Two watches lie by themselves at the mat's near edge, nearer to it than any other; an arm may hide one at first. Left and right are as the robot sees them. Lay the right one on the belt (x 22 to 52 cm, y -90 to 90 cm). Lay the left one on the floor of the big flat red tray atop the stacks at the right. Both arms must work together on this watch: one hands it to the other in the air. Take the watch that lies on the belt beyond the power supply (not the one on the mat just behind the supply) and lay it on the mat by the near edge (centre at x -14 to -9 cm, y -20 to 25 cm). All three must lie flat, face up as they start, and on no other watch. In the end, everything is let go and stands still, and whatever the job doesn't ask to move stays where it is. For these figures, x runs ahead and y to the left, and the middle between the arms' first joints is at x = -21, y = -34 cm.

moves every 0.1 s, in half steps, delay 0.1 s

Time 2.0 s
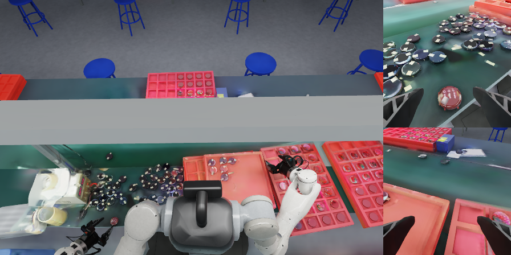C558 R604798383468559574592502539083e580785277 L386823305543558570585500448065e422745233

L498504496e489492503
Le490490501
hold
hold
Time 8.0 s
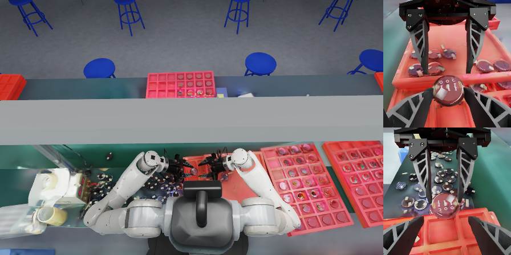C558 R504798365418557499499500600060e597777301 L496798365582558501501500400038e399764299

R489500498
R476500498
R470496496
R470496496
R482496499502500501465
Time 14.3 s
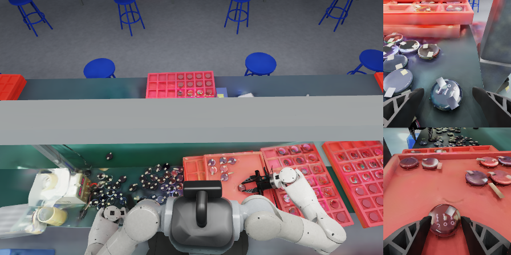C558 R564819349418557499499500600039e621745281 L447835319581557515518500402063e406748247

R501500503502500501526 L503510502500500500461
R503500502500500500526 L501502503500500500461
R502500501500502500518 L499500502500500500474
L499500502500500500486
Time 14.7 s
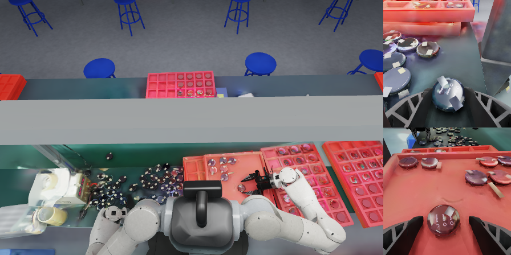C558 R564819350418557499499500600063e621745281 L448836319581557515518500402039e406749247

L499500502500500500486
L501500503500500500486
hold
hold
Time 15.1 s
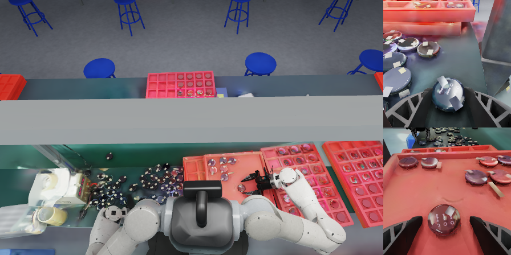C558 R564819350418557499499500600064e621745280 L448836319581557515518500402039e406749247

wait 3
R504490500 L499486502
R507478500 L498474503
R521456500500498500519 L493442512502498501490
R532440497498498499519 L492418518
R546438501499500497510 L485424538502488501490
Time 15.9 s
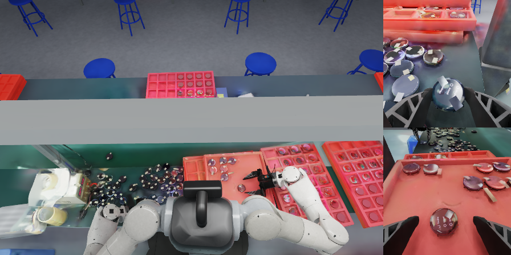C558 R567812350418557499499500600077e622742279 L447828321580557516520499402039e406746246

R553444500e505472487 L477438552502478501490
R543462502e507470495 L465466572502462501490
R531478499 L458488589502450501490e527530490
R515492497 L455496599501446498490e528540495
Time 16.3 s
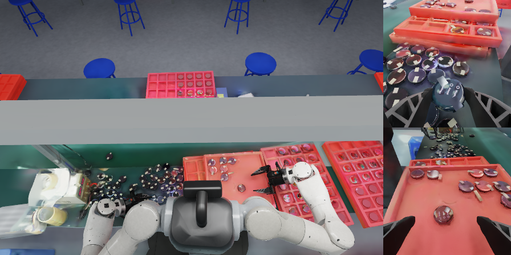C558 R575802350418558499499500600082e623737277 L441818333575558533541499409039e408744243

R506498501 L454496605503444499490
Re507476508 L452500604502444501490
Re508472509 L456498601501444498490
R502502497 L455494603503444499490
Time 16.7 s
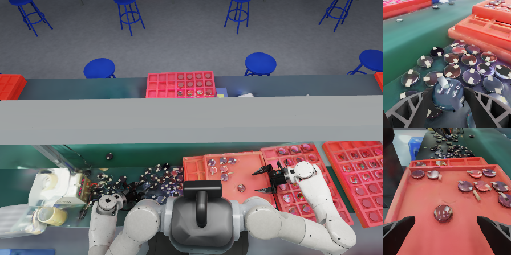C558 R576801350418558499499500600082e623735278 L430819355554558561575500434039e413753244

L455496603502444501490
L456494604503444499490
L456492604503444499490
Re507476508 L456492604503446499490
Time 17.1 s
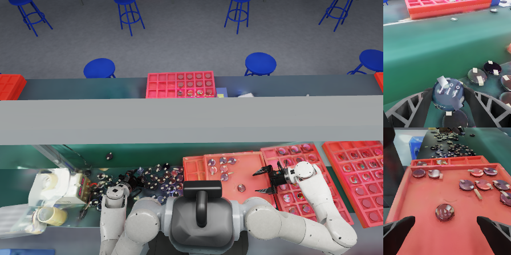C558 R576801350418558499499500600082e624734278 L419819376523559578596500472039e420767251

Re507476508 L458492605503446499490
L452498604503444499490
L452496604503444499490
L459500592501450498490
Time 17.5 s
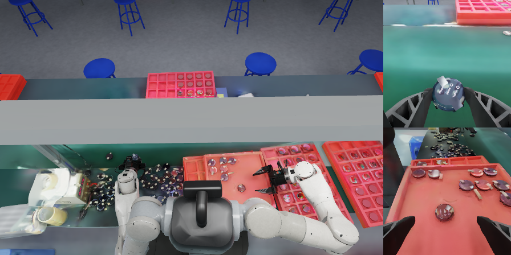C558 R576801350418558499499500600082e624731279 L408818398489558581599500514039e431783269

L467502582501456498490
L472528560500468500490
Re503484506 L480548546500480500490
Re503484506 L484570523498490499490e499500530
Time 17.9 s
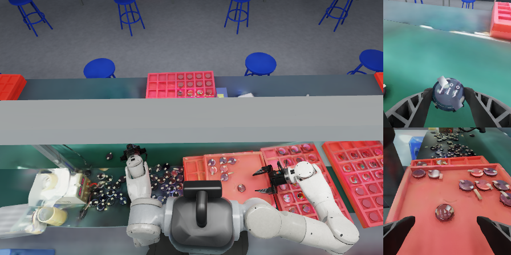C558 R576801350418558499499500600082e624731279 L401821413466557575591500541039e443791289

L493570517e489498515
L494556503
L497532501
L497520501
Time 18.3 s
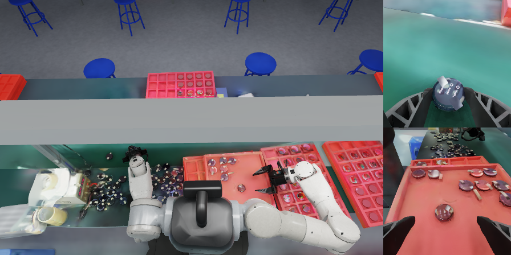C558 R576801350418558499499500600082e625729280 L400833416465557574590499543039e443790293

L497518501
L500510500499500502525
L498502499499500502525
L497498501500500500518
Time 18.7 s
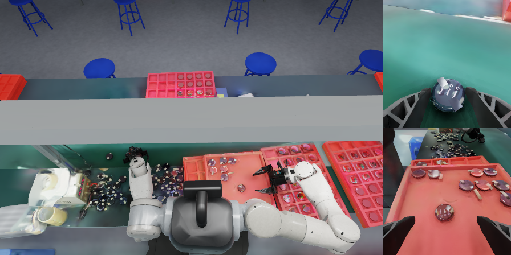C558 R576801350418558499499500600082e625729280 L400836416465558574590500543053e443790293

hold
hold
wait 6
L502486497
L504474493
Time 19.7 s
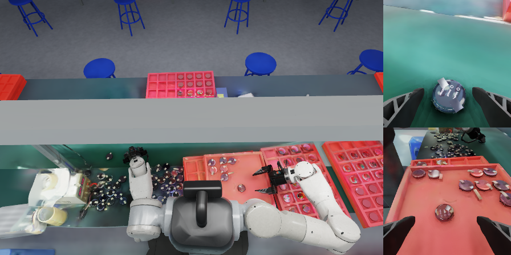C558 R576801350418558499499500600082e625729280 L400835416465558574590500543063e443790293

L499454486502498501500
L494444478502496501500
L468460472502488501500
L445484466500480500500
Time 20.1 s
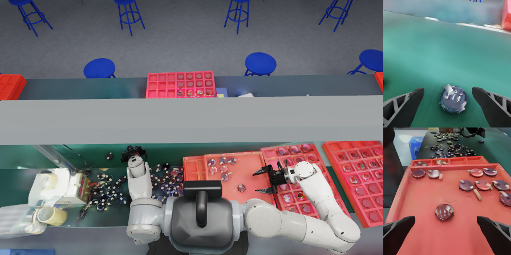C558 R576801350418558499499500600082e625729280 L398827413463557573589500546063e443791291

L417506455498472499500
L400512449501468498500
L405514452500470500500
L420514459500474500500
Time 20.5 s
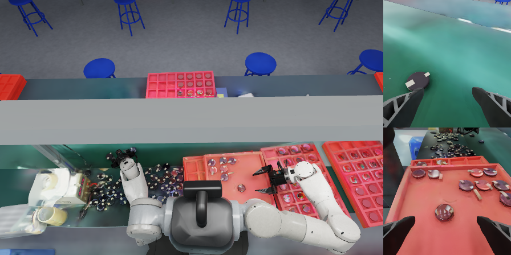C558 R576801350418558499499500600082e625729280 L380827403449557564578500562063e444791291

L449510473501482498500
L469510482500488500500
L490506494
L498504496
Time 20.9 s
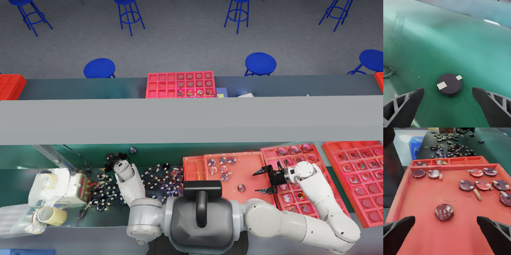C558 R576801350418558499499500600082e625729280 L370828398442557558570500571063e444791292

hold
hold
L496508507
L489514515
L483520525
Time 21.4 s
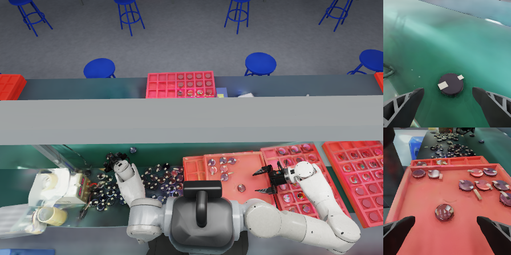C558 R576801350418558499499500600082e625729280 L369829399441557557570500572063e444791294

L480526530
L485526522
L490524513
L497520510
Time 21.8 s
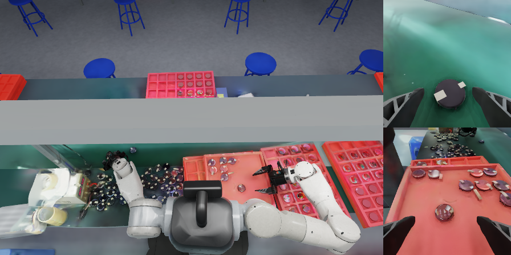C558 R576801350418558499499500600082e625729280 L365834403441557557570500572063e441790298

L498518508
L500510504498502499462
L499504502498502499462
L501498503500500500475
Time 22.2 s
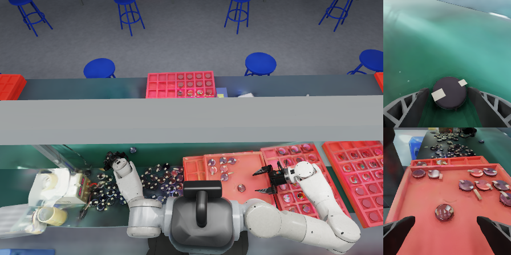C558 R576801350418558499499500600082e625729280 L364836404441557557570500571045e440789300

L502500501500500500486
L502500501500500500486
L502502501500500500486
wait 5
L503486499
L506472497
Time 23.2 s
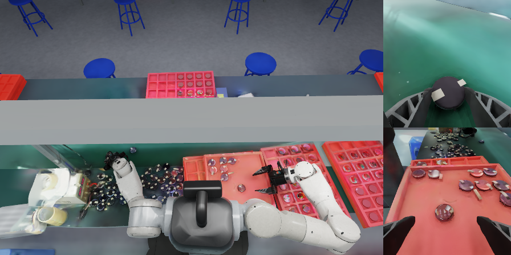C558 R576801350418558499499500600082e625729280 L364836405442558557570500572040e440789300

L511438485502502501490
L515416474502504501490
L517418450502512501490
L523434428502520501490
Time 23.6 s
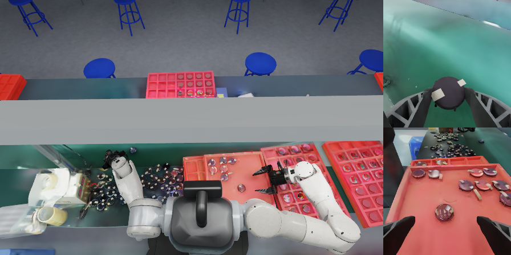C558 R576801350418558499499500600082e625729280 L368824401444558559572500569040e441790293

L527462393501528503490
L532474376501536503490
L533488358499538502490
L537484360501538503490
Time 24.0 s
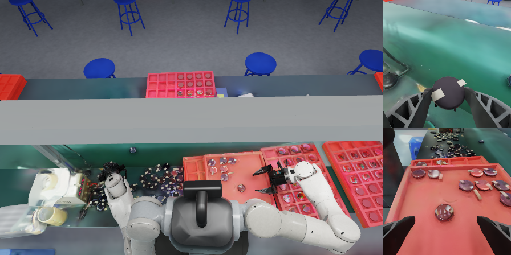C558 R576801350418558499499500600082e625729280 L375818379459558571586499551040e439784265

L538492358498536503490
L539498359498536503490e514380372
L539502359497534501490e523380396
L540506357497530501490
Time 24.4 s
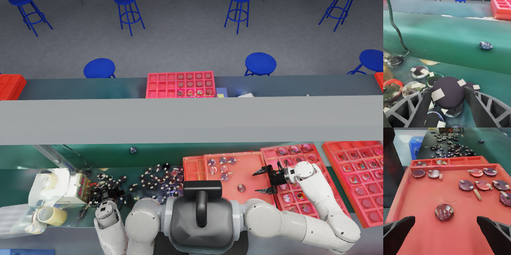C558 R576801350418558499499500600082e625729280 L384817350480556580597499525040e441763236

L537508367497528501490
L533514374495526501490
L522530405496518502490
L516550428497510501490
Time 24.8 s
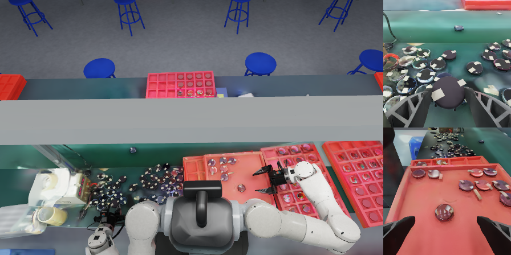C558 R576801350418558499499500600082e625729280 L392819325496557582600500504040e447746225

L511566456e517530510
L504576472e513546517
L502554492
L501534494
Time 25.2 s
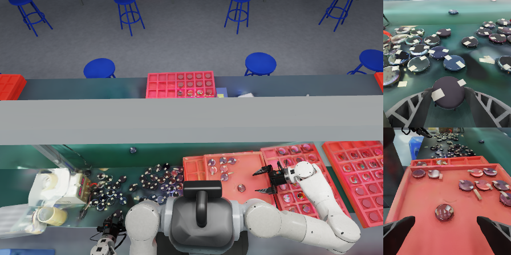C558 R576801350418558499499500600082e625729280 L395831317499557582600500501040e450749226

L499520497
L498518499
L497510501500500500525
L499502502500500500525
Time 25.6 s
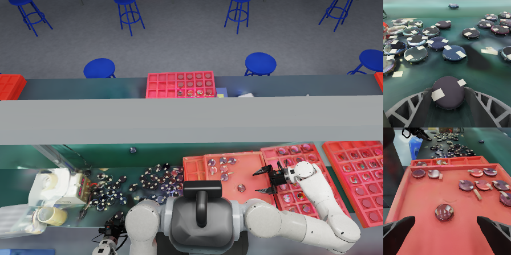C558 R576801350418558499499500600082e625729280 L395836316499557582600500501043e450752227

L500500500500502500518
hold
hold
hold
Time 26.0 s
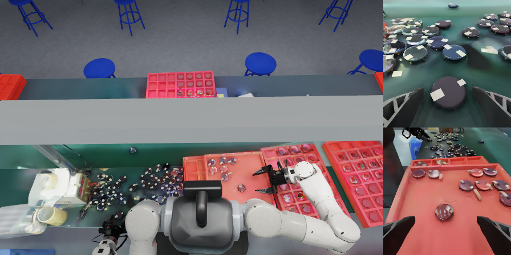C558 R576801350418558499499500600082e625729280 L395836316499557582600500501063e449752227

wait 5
L499488497
L499478495
L499454481499500502519
L500436468500498500519
L498434455500500500511
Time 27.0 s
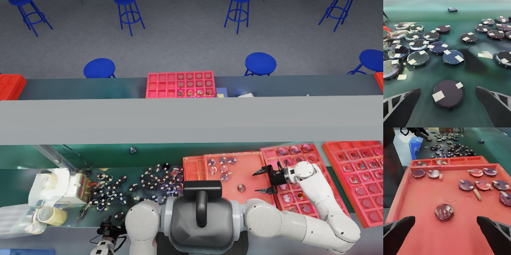C558 R576801350418558499499500600082e625729280 L395830313500557582600499501076e451748226

L500442447e545470489
L501460459e547492499
L497474477
L499486495
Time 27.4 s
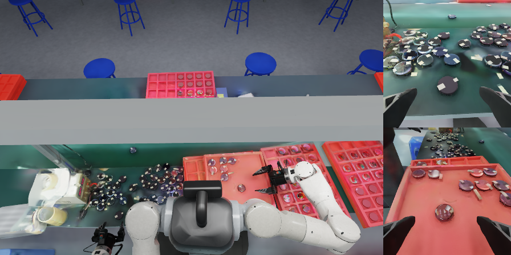C558 R576801350418558499499500600082e625729280 L395820304500557582600499501081e458742223

L499496497e511504502
Le510506503
hold
hold
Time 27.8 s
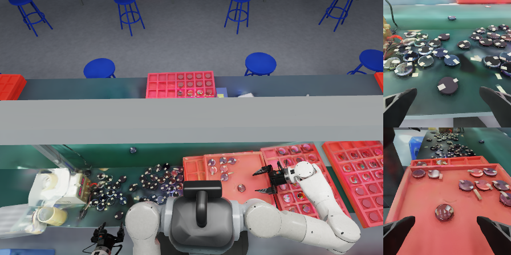C558 R576801350418558499499500600082e625729280 L395819304500557582600499501081e459743223

hold
hold
hold
hold
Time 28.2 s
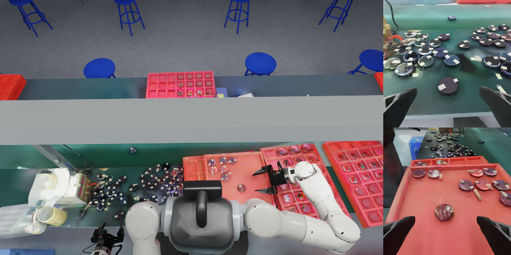C558 R576801350418558499499500600082e625729280 L395819304500557582600499501081e459743224

hold
hold
hold
hold
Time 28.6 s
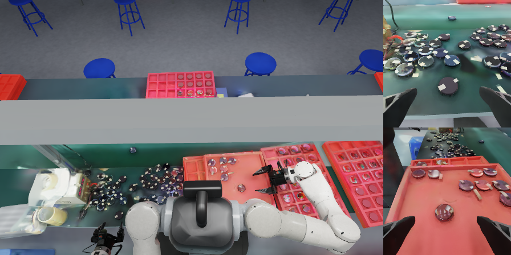C558 R576801350418558499499500600082e625729280 L395819304500557582600500501081e459743224

hold
hold
hold
hold
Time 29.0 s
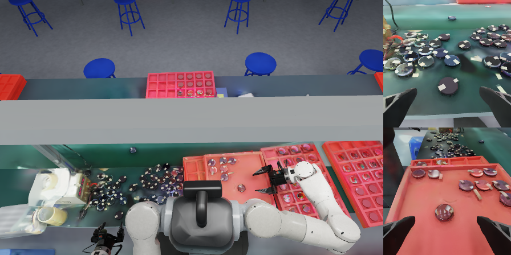C558 R576801350418558499499500600082e625729280 L395819304500557582600500501081e459743224

done
